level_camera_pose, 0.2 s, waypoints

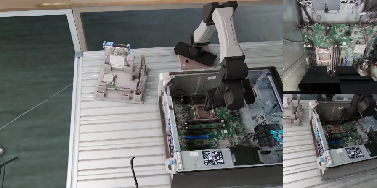R 249 1011 677, -2 100 6, 8 7 -99, 2. Camera 1119, 0 80 59, 100 0 0
R562753419498600506508507401002

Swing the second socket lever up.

R572747420501600502508502400000
